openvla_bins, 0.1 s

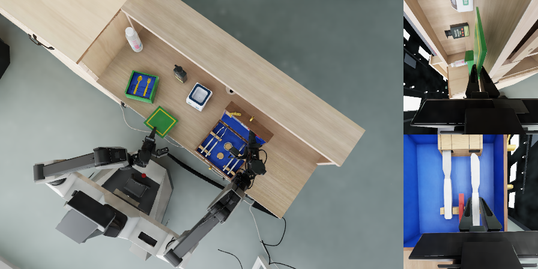R 217 -17 1300, -3 -99 16, 4 -16 -99, 15. L -228 -25 1455, 31 -88 36, -19 32 93, 5. Camera 1499, 0 -12 -99

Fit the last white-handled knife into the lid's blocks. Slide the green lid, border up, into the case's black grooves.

128 128 128 128 128 128 0 128 128 127 128 128 128 0
